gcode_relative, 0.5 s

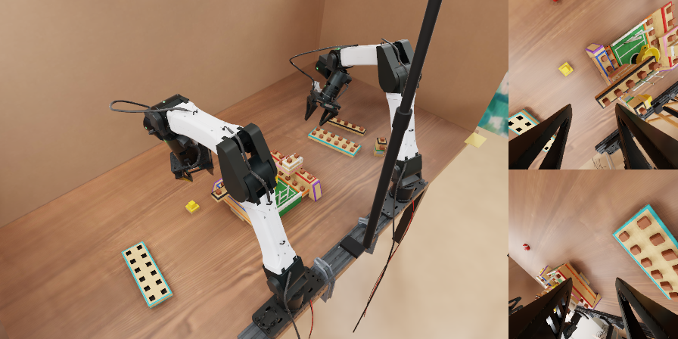R 383 -279 110, 11 46 -88, -57 -70 -43, 59. L 372 224 187, -2 -29 -96, -54 -80 25, 58. Camera -251 601 912, 52 -48 -70, -68 -73 0

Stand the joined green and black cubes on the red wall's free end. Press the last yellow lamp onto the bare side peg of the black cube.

T1 G91 G1 X-88.9 Y-92.4 Z-8.6 A-5.2 B16.0 C-5.9 S59.6
T2 G91 G1 X35.6 Y0.9 Z-90.7 A11.6 B0.7 C23.9 S59.9
